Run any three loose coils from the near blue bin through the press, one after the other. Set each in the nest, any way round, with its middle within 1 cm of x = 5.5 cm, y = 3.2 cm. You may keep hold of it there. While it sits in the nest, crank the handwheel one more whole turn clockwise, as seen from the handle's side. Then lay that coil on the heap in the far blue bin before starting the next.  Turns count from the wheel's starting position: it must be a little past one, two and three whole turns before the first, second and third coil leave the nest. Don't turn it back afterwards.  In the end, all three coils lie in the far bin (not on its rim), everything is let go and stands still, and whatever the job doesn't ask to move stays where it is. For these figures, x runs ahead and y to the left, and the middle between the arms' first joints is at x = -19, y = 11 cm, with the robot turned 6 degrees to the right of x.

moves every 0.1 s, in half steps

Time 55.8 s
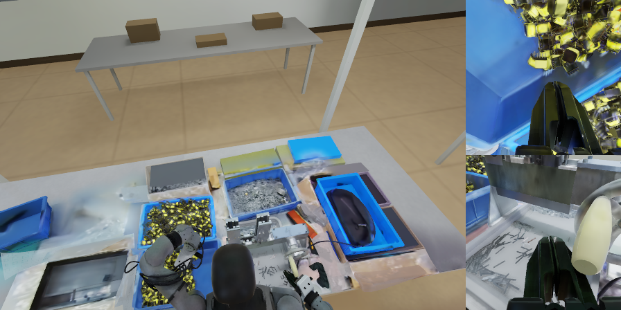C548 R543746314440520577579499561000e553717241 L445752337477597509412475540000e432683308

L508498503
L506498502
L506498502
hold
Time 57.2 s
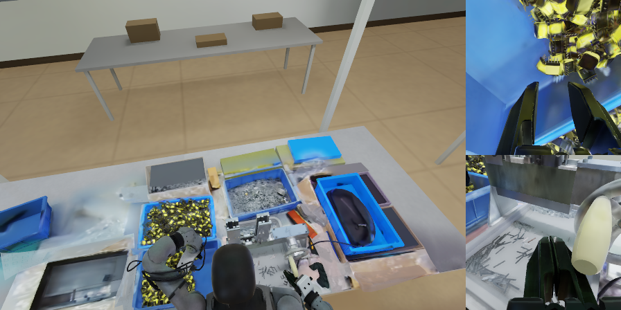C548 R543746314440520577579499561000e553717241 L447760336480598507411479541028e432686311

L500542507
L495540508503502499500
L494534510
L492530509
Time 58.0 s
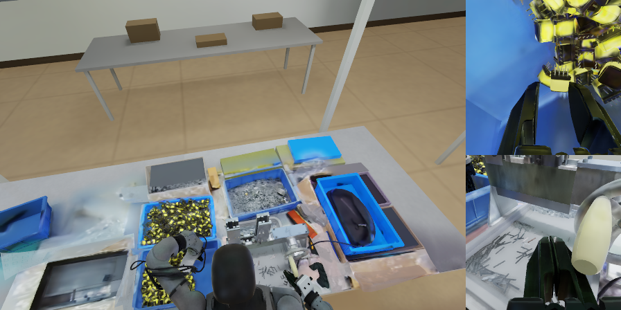C548 R543746314440520577579499561000e553717241 L446769338481598508411480541025e433692313

L496504500500500500488
L497502498500500500488
L497502498500500500489
L497502498499500502491
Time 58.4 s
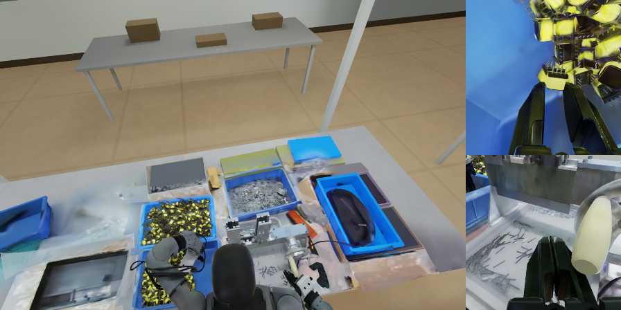C548 R543746314440520577579499561000e553717241 L446769338482598509411480541016e433692313

L497502498499502502494
L497502498500502500494
L498494499500500500504
L499486497
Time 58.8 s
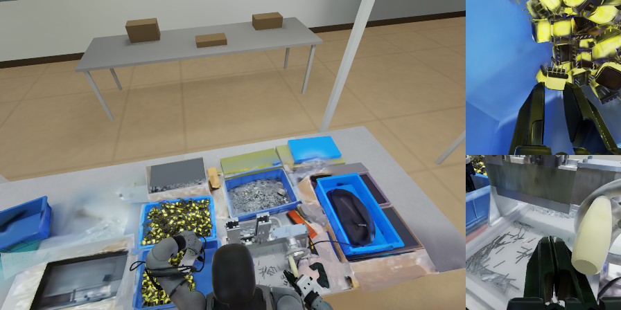C548 R543746314440520577579499561000e553717241 L446768338481598509411479541016e432691313

L502466497
L504452493
L509432489
L510422485e490470475
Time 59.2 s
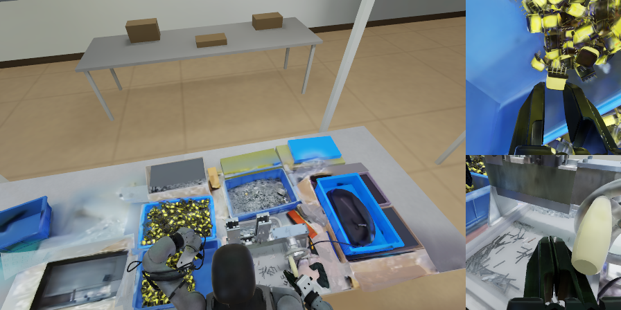C548 R543746314440520577579499561000e553717241 L446759338480597511411477541016e432687310

L511432483e491478477
L511446486
L510468495
L508486495
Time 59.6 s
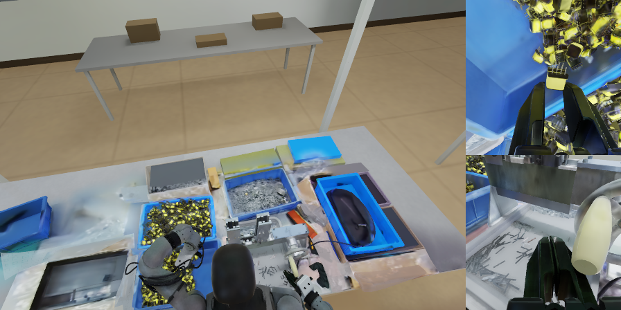C548 R543746314440520577579499561000e553717241 L446751337480598509412478541016e431683307

L506496499
L504496500
L504496500
L506496502
L503498502
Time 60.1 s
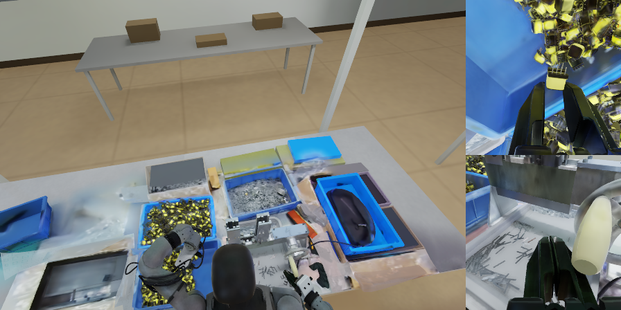C548 R543746314440520577579499561000e553717241 L447750336481598509411479541016e431683307

hold
hold
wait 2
L502488485500510500500
L504478467499520497500
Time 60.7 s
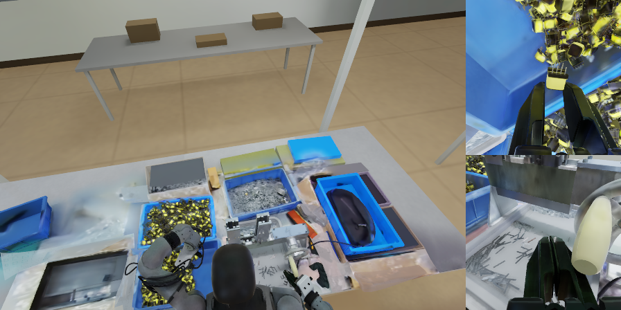C548 R543746314440520577579499561000e553717241 L447749335482598510412480543016e430683306

L516456437499538494500
L527444417498552492500
L558444416497558493500
L585450422494558494500
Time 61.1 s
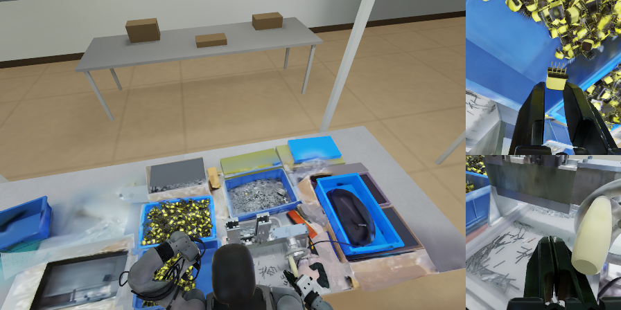C548 R543746314440520577579499561000e553717241 L454738324490598516428482567016e428678298

L607460440492556497500
L616466455495552497500
L623478481497552501500
L628484501501552503500e609478571
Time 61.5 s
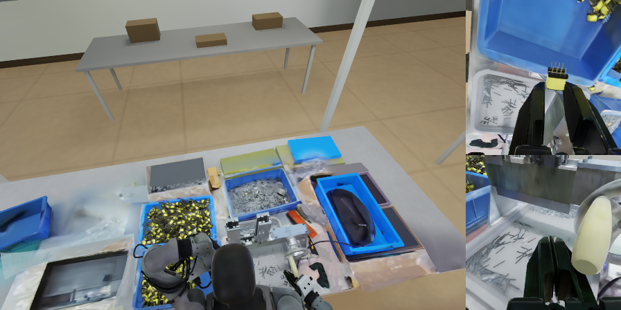C548 R543746314440520577579499561000e553717241 L475733318494598517457482588016e441670305

L627486517504542505500e616492567
L624482522506530502500
L614478525509520501500
L608478528507516500500
